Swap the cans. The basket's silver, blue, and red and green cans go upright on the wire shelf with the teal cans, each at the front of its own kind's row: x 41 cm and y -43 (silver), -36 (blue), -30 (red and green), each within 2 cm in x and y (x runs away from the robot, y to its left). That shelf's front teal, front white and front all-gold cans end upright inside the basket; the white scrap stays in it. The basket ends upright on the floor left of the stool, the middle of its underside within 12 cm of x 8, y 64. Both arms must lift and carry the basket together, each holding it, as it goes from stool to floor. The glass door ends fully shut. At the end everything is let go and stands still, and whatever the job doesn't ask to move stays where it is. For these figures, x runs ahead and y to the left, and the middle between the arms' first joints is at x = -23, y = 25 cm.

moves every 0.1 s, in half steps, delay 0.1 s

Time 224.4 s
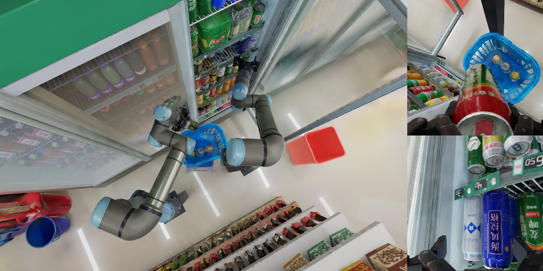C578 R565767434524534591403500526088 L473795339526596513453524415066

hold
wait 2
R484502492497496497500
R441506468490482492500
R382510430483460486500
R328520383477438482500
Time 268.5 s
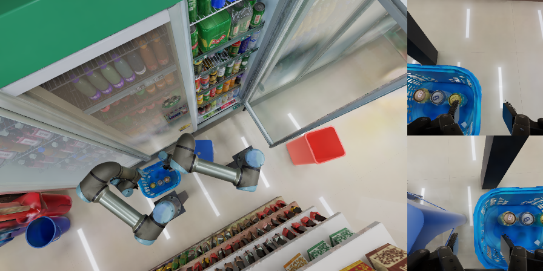C578 R430966280511597476410500457060 L345965230517594470413500450061

R498364499 L500366500
R498362499 L497366501
R498372499 L497376501
R498380499 L497384501
R498428499 L500430500
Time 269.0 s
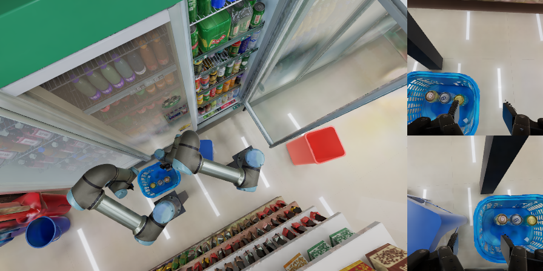C578 R430936280511597476410500457060 L345935230517594470413500450061

R498468499 L500470500
hold
hold
hold
R499476504501500504460
R497454510501502509460
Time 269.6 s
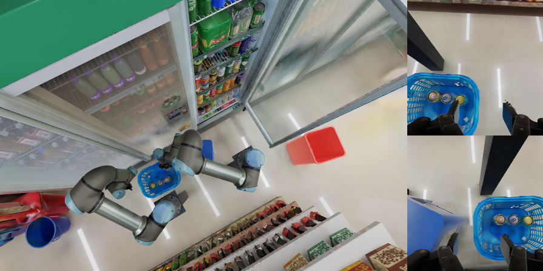C578 R430929280511597476410500457060 L345929230517594470413500450061

R496418518501506515460
R494400523501508517460
R496380526499510521473
R493374527501510521481
R494370530501510523493
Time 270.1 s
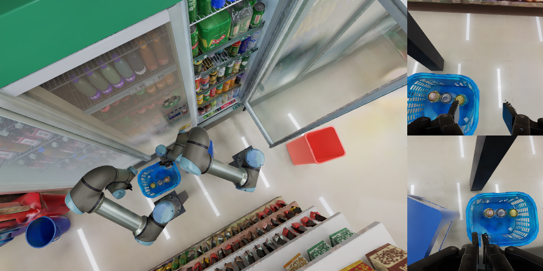C578 R429910284498597477408489461004 L345929230517594470413500450061

R494368530501510523500
R494368530501510523500
R494368530501510523500
R494370530501510523500
R496370530501510523500
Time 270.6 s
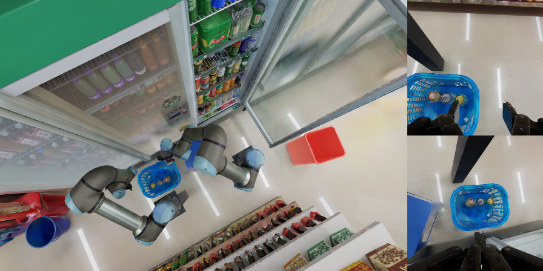C578 R428880291479595478409473468000 L345929230517594470413500450061

R495370528501510521500
R494368530501510521500
R497370528501510523500
R497370528501512523500
R497370528501512523500
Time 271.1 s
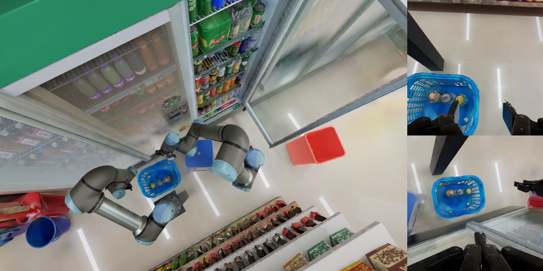C578 R427851297461590481413457475000 L345929230517594470413500450061

R496368530501510523500
R499370529501510523500
R497370528501510521500
R497370528501510521500
R496370530501510523500
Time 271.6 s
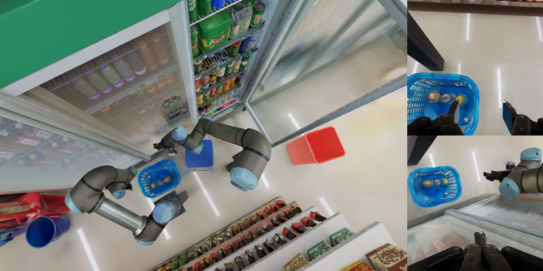C578 R426821303444581486421442481000 L345929230517594470413500450061

R496368530501510523500
R497368528501510523500
R497368528501510523500
R497370528501510523500
R496368530501510523500
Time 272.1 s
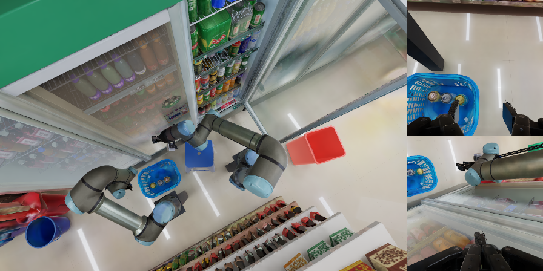C578 R425792310429570491431429486000 L345929230517594470413500450061

R496368530501510521500
R499368529501512523500
R497368528501512523500
R500368527501510523500
R500366525501510521500
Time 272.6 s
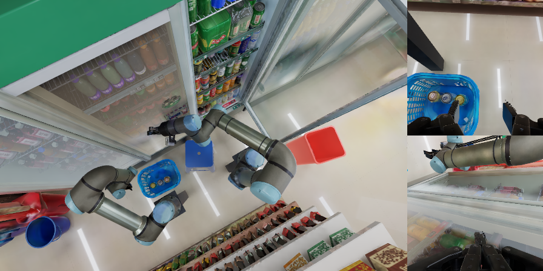C578 R424763316417556498444417491000 L345929230517594470413500450061

R505366523501510523500
R508366521501510523500
R508368521501510523500
R508366520501510521500
R508366520501510523500
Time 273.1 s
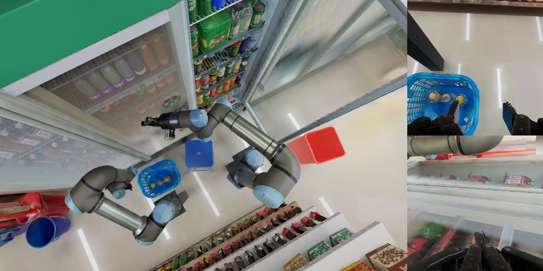C578 R425733321409541505459409494000 L345929230517594470413500450061

R510366520501510523500
R508368520501510523500
R508366520501510523500
R513366517503510524500
R517368514501510523500
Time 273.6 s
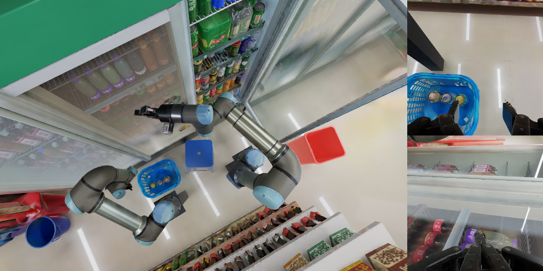C578 R426703326403523512476403496000 L345929230517594470413500450061

R520368509501510521500
R523366507501510523500
R525368506501512523500
R525368506501512523500
R525368506501510521500
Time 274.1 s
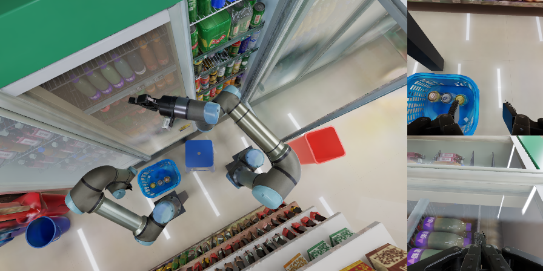C578 R431673328402505520494400497000 L345929230517594470413500450061

R523370506501510521500
R532372498501510523500
R539374490501510523500
R548376482501510523500
R549376480501510523500
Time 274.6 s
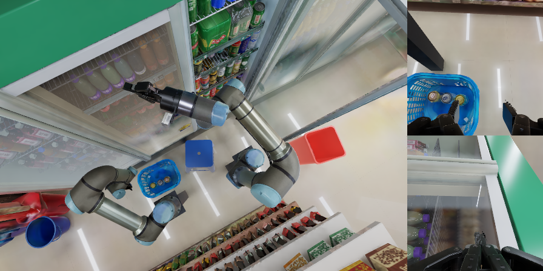C578 R438644327405488528511401496000 L345929230517594470413500450061

R550378481501510523500
R549376480501510523500
R561388467501510521500
R569400455501510521500
R581408446501510523500
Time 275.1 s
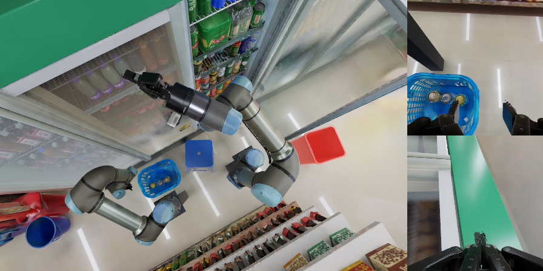C578 R450617322411471535528404493000 L345929230517594470413500450061

R581404445501510523500
R583406445501510523500
R583408445501508523500
R583408445501508523500
R584408443501510523500
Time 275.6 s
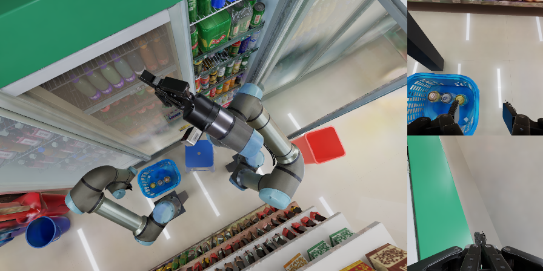C578 R468596310421456542545411490000 L345929230517594470413500450061

R581408445501510521500
R579410446501510521500
R574416453501508521500
R567426457500508519500
R550446468499506515500
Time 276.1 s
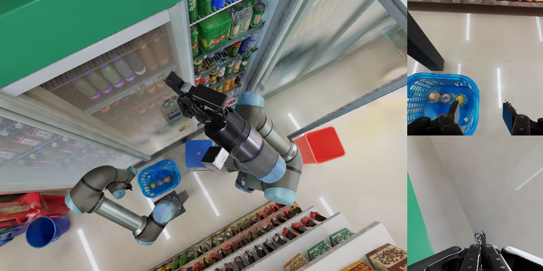C578 R486576298433442546558420485000 L345929230517594470413500450061

R538458475501506511500
R516482489
R508492494
hold
hold
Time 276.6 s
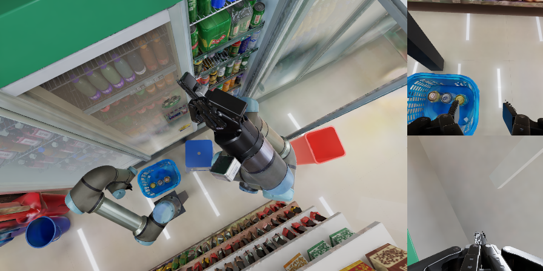C578 R491569294438438548563424483000 L345929230517594470413500450061

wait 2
R535490495499500504500
R628468481498500520500
R763448468495502542500
R714462475495502534500
R790472483489502545500
R888498499483500560500
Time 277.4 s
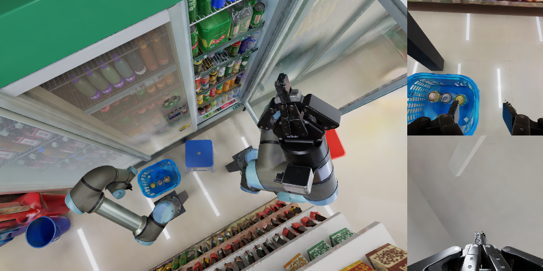C578 R528562290452429551577438485000 L345929230517594470413500450061

R847502500484500554500
R871548531479496558500
R711538525486496535500
R871600563473490563500
R707568543484494535500
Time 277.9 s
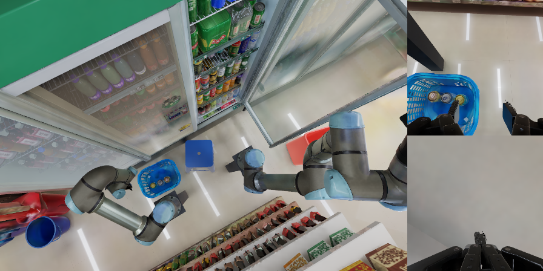C578 R605568294483423561596473493000 L345929230517594470413500450061

R841646589470488560500
R684592556483492532500
R789676607469484555500
R764708626467480555500
R729684611469482549500
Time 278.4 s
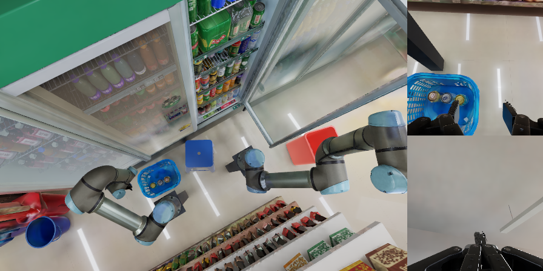C578 R665596311505434575599510503000 L345929230517594470413500450061

R662666597475482538500
R621648586479482533500
R617650587479482533500
R546568538489492513500
R512516508
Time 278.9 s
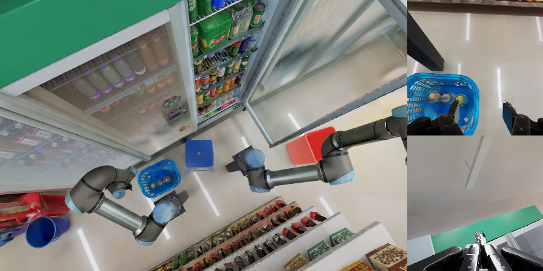C578 R701633333510453587591541511000 L345929230517594470413500450061

hold
hold
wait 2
R494500511
R487500519499502502500
R481500527
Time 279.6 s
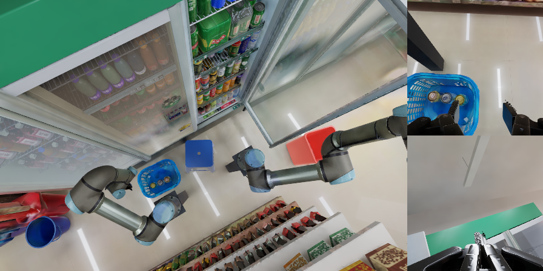C578 R701635335510453588590541511000 L345929230517594470413500450061

R477498526497502501500
R477498526
R477496524498502499500
R475498519
R470496515
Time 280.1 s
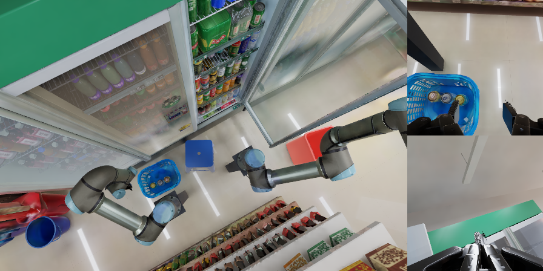C578 R697635341512455588590542509000 L345929230517594470413500450061

R468498515
R468496515
R470498513
R471496499498502499500
R470498488
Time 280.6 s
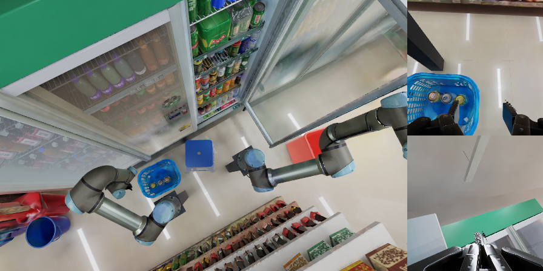C578 R691635344512455588590542509000 L345929230517594470413500450061

R468498481496504501500
R468500481
R470498482496504501500
R469498479496504499500
R468498481494504500500
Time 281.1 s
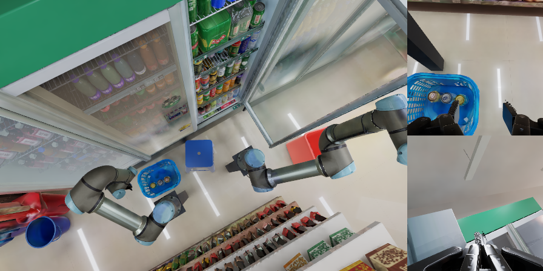C578 R685635341515457589590543506000 L345929230517594470413500450061

R468498481
R470498482
R468498483498502499500
R468498483
R468498483497502501500
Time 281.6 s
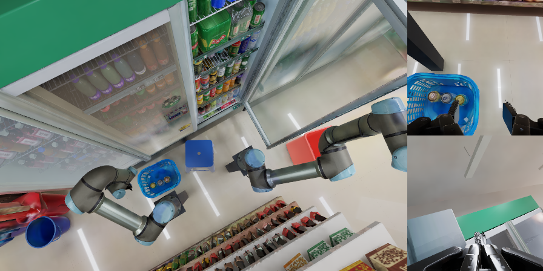C578 R678635337516460590590543503000 L345929230517594470413500450061

R468498483498502499500
R468498483
R465498484498502499500
R465498484
R467498485
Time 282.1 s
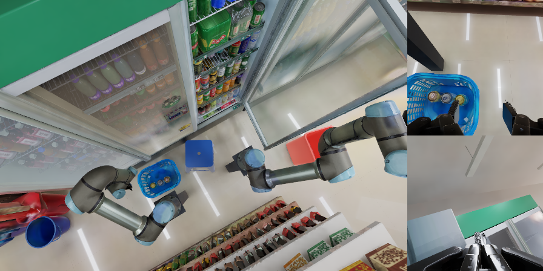C578 R671635334517462591590544501000 L345929230517594470413500450061

R467498485
R467500485
R465500486
R465498486
R465498486
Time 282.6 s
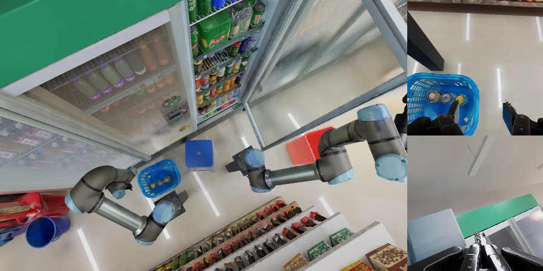C578 R665635331518462591590544501000 L345929230517594470413500450061

R465498486
R466500487
R466498487
R466498489503498499500
R464498488
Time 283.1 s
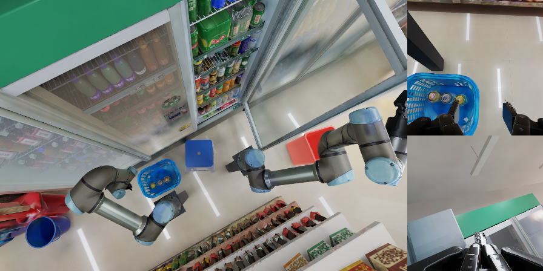C578 R658635328518462591590544501000 L345929230517594470413500450061

R463498490504496499500
R468500489
R465500491504496499500
R470500490
R468500489505496497500
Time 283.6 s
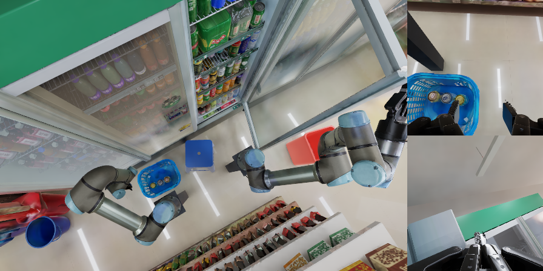C578 R650635326515459590590543505000 L345929230517594470413500450061

R470498490
R465498491504496499500
R466498493502496501500
R463500492504494499500
R466500493504494499500
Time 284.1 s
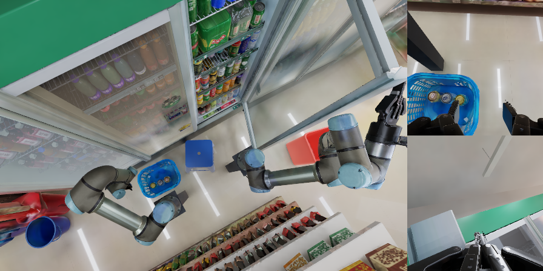C578 R643634324512457589590542509000 L345929230517594470413500450061

R466500493504494499500
R468498494
R466500493503496499500
R466500493503496499500
R464500494503494499500
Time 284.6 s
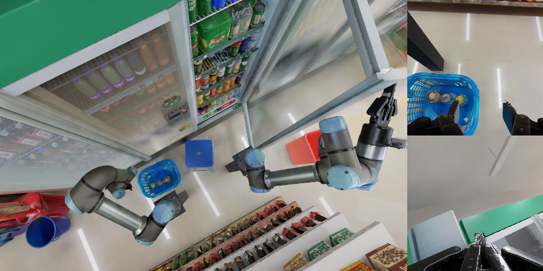C578 R635634323508454589590542513000 L345929230517594470413500450061

R468498496502494501500
R465498497500494500500
R463498496500494500500
R463500498500494500500
R461500496502494501500
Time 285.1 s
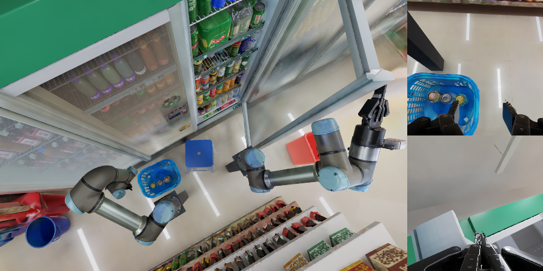C578 R628634322504454588589542518000 L345929230517594470413500450061

R463500496500494500500
R463500498501492498500
R462498500501492498500
R462500500501490498500
R465498499500490500500
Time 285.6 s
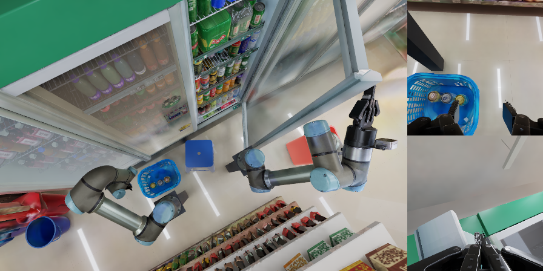C578 R620634322499453588588541523000 L345929230517594470413500450061

R462500500500490500500
R466500501500492500500
R462500500500492500500
R465500499500492500500
R464500501500490500500
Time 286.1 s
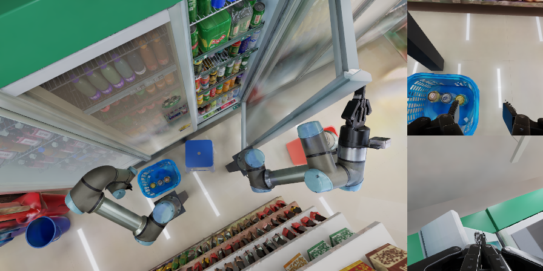C578 R613634322493453588586542529000 L345929230517594470413500450061

R463500503500488500500
R461500502500486500500
R461500502500486500500
R461500502501486498500
R463500503500488500500
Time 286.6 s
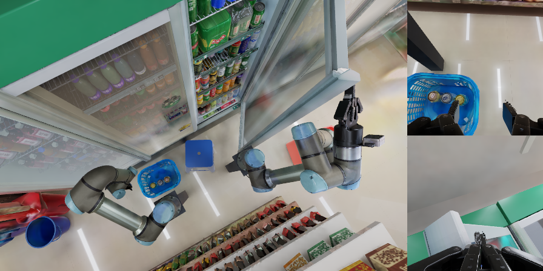C578 R605634323485453587583542537000 L345929230517594470413500450061

R462498500500488500500
R473500500500492500500
R474500502500490500500
R471500505500488500500
R465500505500484500500
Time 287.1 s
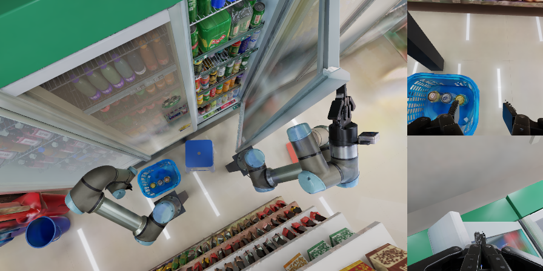C578 R599634323477453585579542544000 L345929230517594470413500450061

R463500505501484498500
R463500503501484498500
R467500504500484500500
R469500505500482500500
R467500506500478500500
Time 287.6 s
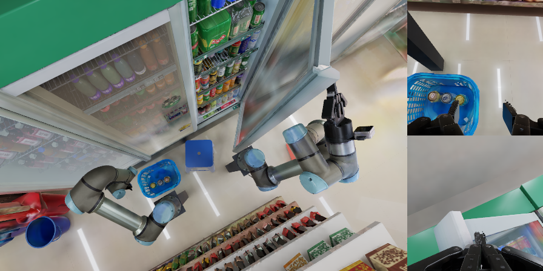C578 R591634324466453582573541554000 L345929230517594470413500450061

R465500505500476500500
R468500506500478500500
R470500507500478500500
R468500508498476499500
R466500508498474499500
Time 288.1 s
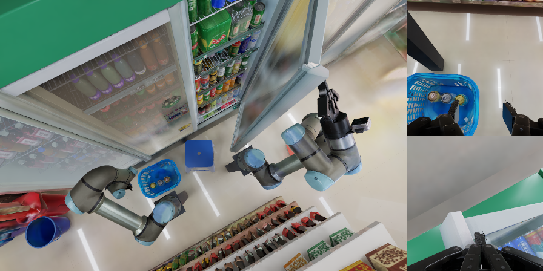C578 R584634326453453575563541566000 L345929230517594470413500450061

R475500506498480499500
R477500507500480500500
R474500508500478500500
R467500510500472500500
R475500506500478500500
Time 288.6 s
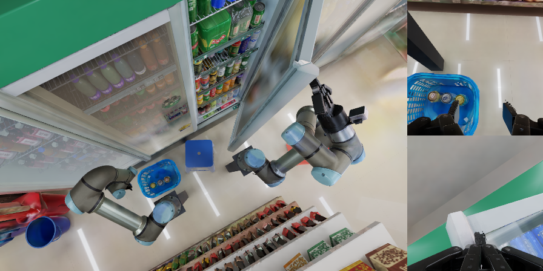C578 R578634328440454565550542576000 L345929230517594470413500450061

R475500506498480499500
R474500508498482499500
R467500510499478497500
R468500508501478498500
R468500508501482498500
